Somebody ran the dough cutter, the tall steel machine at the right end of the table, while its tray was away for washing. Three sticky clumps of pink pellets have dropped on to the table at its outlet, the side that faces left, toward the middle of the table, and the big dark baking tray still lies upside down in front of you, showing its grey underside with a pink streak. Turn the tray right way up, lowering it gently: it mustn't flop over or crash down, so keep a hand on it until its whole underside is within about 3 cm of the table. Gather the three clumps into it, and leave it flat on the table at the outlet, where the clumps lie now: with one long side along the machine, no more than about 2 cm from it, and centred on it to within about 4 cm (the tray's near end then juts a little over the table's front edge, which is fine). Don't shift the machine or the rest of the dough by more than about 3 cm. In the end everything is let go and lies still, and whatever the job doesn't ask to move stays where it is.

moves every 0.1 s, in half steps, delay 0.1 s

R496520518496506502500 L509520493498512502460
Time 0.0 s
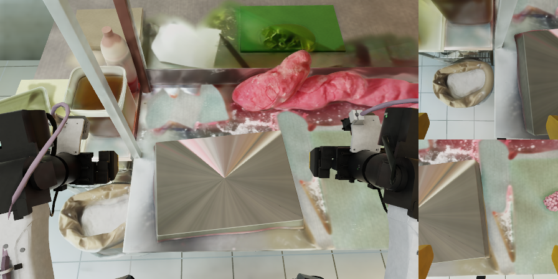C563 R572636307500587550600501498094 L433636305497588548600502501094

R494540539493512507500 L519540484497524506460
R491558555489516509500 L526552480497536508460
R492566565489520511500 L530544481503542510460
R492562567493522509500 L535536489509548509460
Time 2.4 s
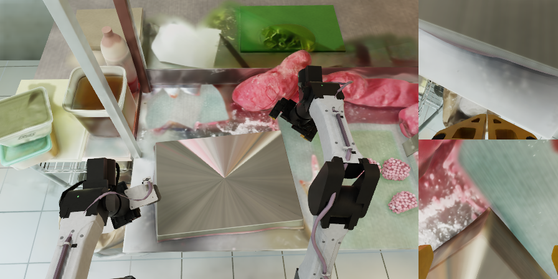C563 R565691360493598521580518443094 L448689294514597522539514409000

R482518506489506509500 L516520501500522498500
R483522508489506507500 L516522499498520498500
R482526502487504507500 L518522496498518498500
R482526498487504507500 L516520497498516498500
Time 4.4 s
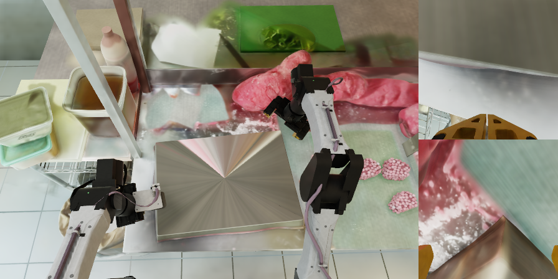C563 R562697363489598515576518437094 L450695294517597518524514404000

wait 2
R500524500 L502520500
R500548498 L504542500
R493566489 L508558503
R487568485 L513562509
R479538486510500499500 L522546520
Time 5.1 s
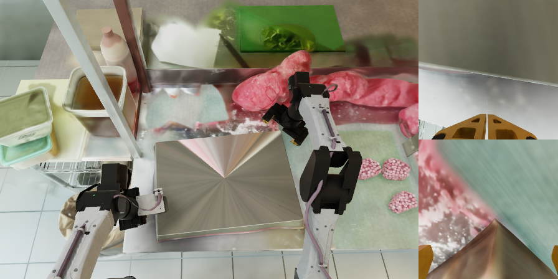C563 R561709359489599507576513436094 L452703292517597515522511403000

R471506491516500499500 L530534523506496499500
R466494483516502501500 L522516524508496501500
R459494474510502503500 L512508519506494501500
R470494455504504504500 L506504499504494502500
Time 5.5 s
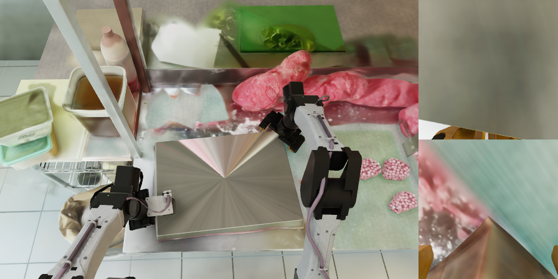C563 R559710357491599513576515437094 L456707293519597516520512403000

R482494439498504504500 L509502485
R498494416490506505500 L515502468504500502500
R506496395480506504500 L522496458504502500500
R513496378474506504500 L526494453504502498500
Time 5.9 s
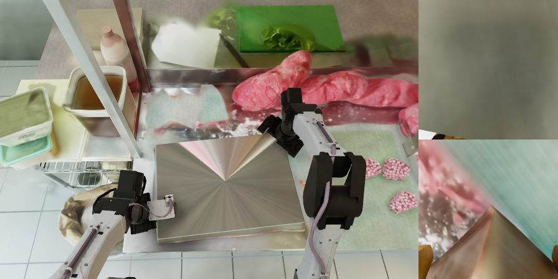C563 R559710352493598517575516435094 L457708289515597516519513403000

R518494372470506505500 L527494449502502496500
R520494368468504505500 L529494447499502494500
R518492366469504507500 L529496445499502494500
R516490370470502507500 L527496445499502492500
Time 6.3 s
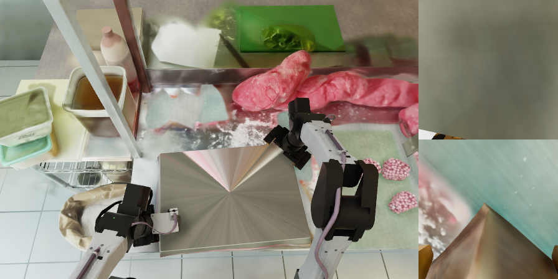C563 R564710340494599511571512431095 L460708281515597517515515402000

R512488372472502507500 L525496447497500492500
R511454407482504500500 L516452460511500491500
R512422439489506493500 L511410471525498488500
R523398462499510486500 L519392468530502497500
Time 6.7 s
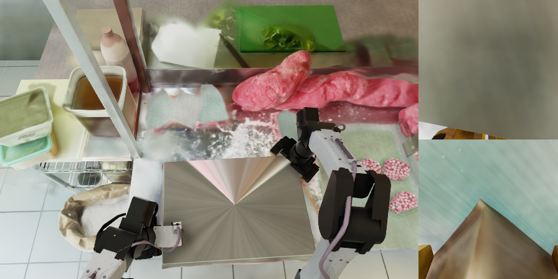C563 R567709331494600504570507428095 L463705275518596521512519402000

R540378480508514477500 L527392461523506508500
R562392478514516473500 L540428456514500519500
R580416473515518470500 L536464458510486525500
R587440462512518473500 L535482467515474527500
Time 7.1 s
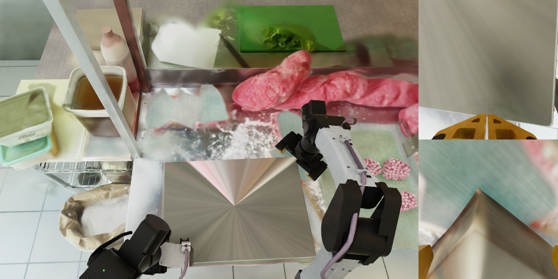C563 R570697330500600506567505426095 L473691267523593529497531405000

R598462451510518473500 L536478481528466518500
R599476445510516473500 L543468490543464504500
R590480452512512473500 L546460496547466492500
R593476461517510470500 L546456500550470479500
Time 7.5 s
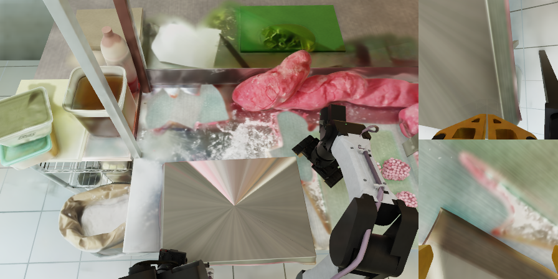C563 R582694323509599507559500419095 L482692256512593534489536407000

R597474467521508470500 L548452500552474473500
R592474469519506470500 L544454500548480472500
R596474471519508470500 L546450500545484468500
R596474471521506468500 L546448498545488464500
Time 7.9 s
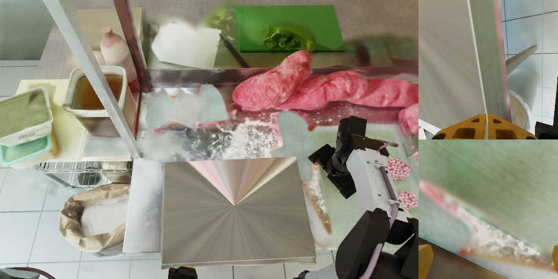C563 R595694316519598510553499415095 L489691250516584552492553416000

R590474472519506470500 L544450498543492466500
R594472469519508468500 L542452502545494468500
R598470473521508466500 L543450508547496470500
R592472471519506468500 L539450510544498472500
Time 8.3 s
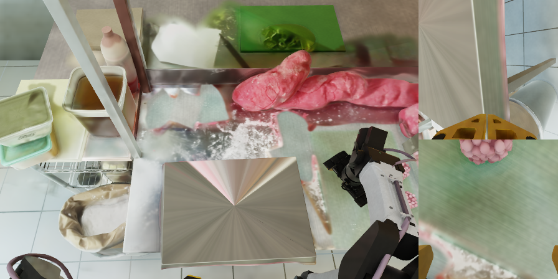C563 R605694312526596514549499413095 L493690246523574563494565424000

R596472471517508466500 L542454518546500478540
R600470473519508464500 L544458524549500481540
R592470475517508466500 L542462524547502486540
R596470473519508464500 L562478514547506482540
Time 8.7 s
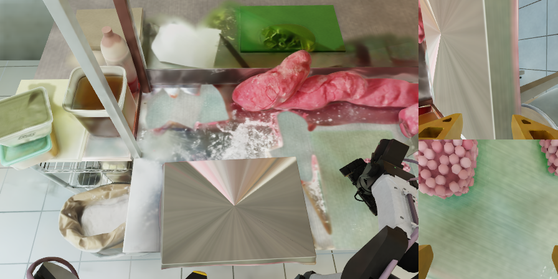C563 R617695307534593516544500410095 L496689247525562574494578438043

R596468477519508464500 L577488505546508476540
R594468477517508464500 L584498500544510474528
R585466480517506466500 L578500497537510470512
R573468485513504469500 L570494494531510469505
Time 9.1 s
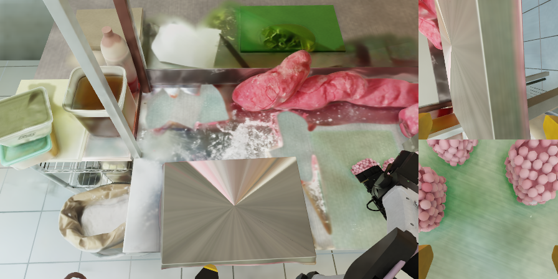C563 R629696303542589519539501408095 L502694248527548584490588453091

R559474487512504473500 L560492495527510471500
R551474489510504475500 L552490495524510474500
R543478488508504477500 L546486496520508476500
R539482486506504479500 L540486496520508480500
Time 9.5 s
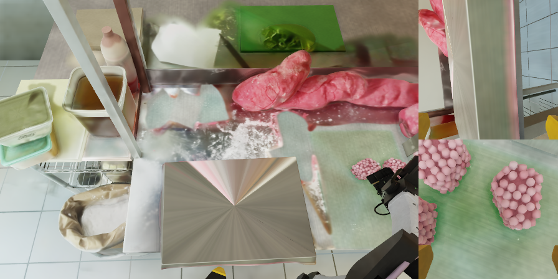C563 R636694302549585522537503407095 L507698248532540586494591460093

R535486487504504482500 L534486499521506484500
R535488485504504482500 L532486499521506486500
R535490485505504484500 L532486499521506486500
R533492483503504484500 L532484499521506486500
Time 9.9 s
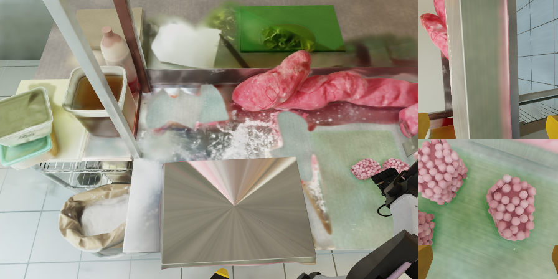C563 R639694301552582523536503407095 L510701247534536587495593463093

R527492487503504486500 L528478499519506486500
R521494490503502486500 L526474498517506486500
R517494490501502488500 L524470498515504487500
R515494489501502488500 L522472500515504489500
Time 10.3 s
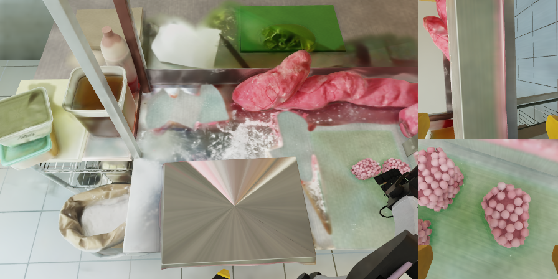C563 R641693301553581524536504407095 L510702247535534587496593465093

R515494489501502488500 L522472500515504489500
R515494489501502488500 L520472500515504489500
R515490491501504490500 L518474500513504489500
R516484495501502490500 L514478501511504491500
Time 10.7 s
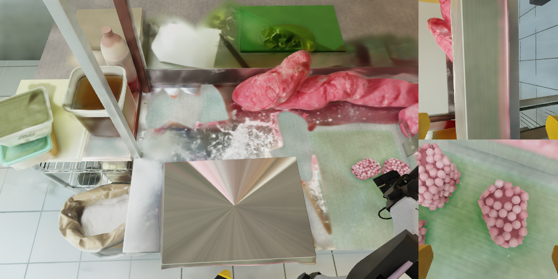C563 R641695300554581523536502407094 L512701247537531588498595468093

R512484499503502492500 L508484501508502495500
R506488499 L504490502
R500490500 L502496500
R500492500
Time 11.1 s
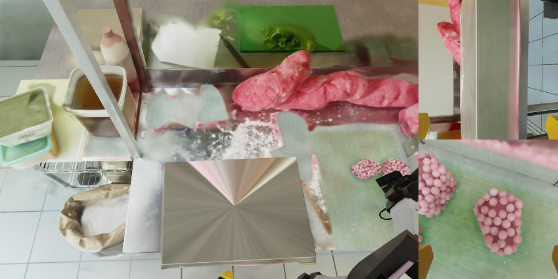C563 R643694300557579523535502406094 L513699247538527588500596471093

R498492500
R498492500
R498492500
R498494500
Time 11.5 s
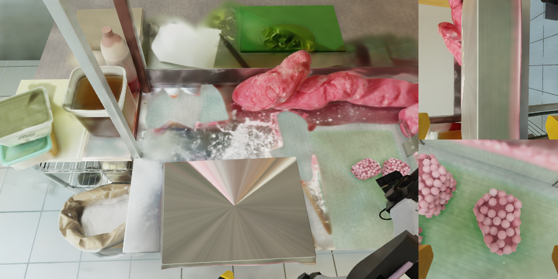C563 R643693300557579523535502406094 L514698247539527588501596471093

hold
hold
hold
hold
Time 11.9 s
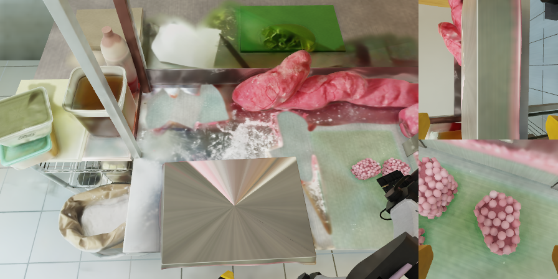C563 R643693300558578523535502406094 L514698247538527588500596471093

hold
hold
hold
hold
